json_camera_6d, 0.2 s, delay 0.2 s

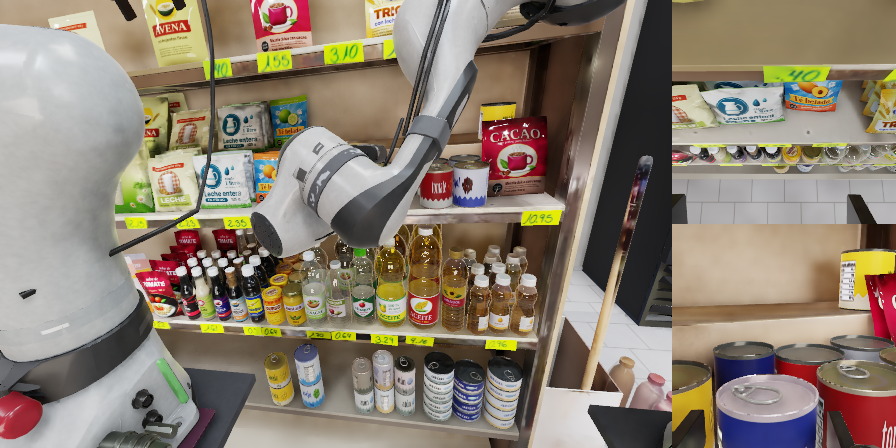R 127 -98 656, 64 -33 70, 77 18 -62, 71. L -285 -333 489, 18 63 75, 98 -2 -21, 88. Camera 242, -10 -92 -38
{"right": {"position": [0.127, -0.098, 0.656], "rotation": [-0.077, -0.928, -0.364, 0.768, 0.178, -0.616], "gripper": 0.071}, "left": {"position": [-0.285, -0.333, 0.489], "rotation": [0.116, -0.773, 0.623, 0.977, -0.024, -0.211], "gripper": 0.088}}

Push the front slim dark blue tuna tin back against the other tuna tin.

{"right": {"position": [0.104, -0.051, 0.642], "rotation": [-0.079, -0.929, -0.361, 0.759, 0.179, -0.626], "gripper": 0.071}, "left": {"position": [-0.285, -0.333, 0.489], "rotation": [0.116, -0.773, 0.623, 0.977, -0.024, -0.211], "gripper": 0.088}}
